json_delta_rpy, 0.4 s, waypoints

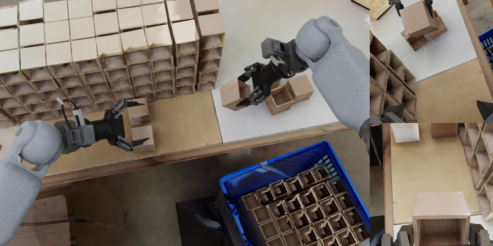R 631 -247 145, 6 51 -86, 99 -10 1, 60. L 593 12 160, 25 -79 -57, -90 3 -44, 89. Camera 193 -21 1136, 36 -6 -93, -18 -98 0

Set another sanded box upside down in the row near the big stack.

{"right": {"position": {"x": -7.0, "y": 23.1, "z": 11.3}, "rotation": {"roll": 15.0, "pitch": 2.6, "yaw": -6.7}, "grip": 0.49}, "left": {"position": {"x": -6.2, "y": -58.2, "z": 8.3}, "rotation": {"roll": -3.2, "pitch": -16.6, "yaw": -2.7}}}
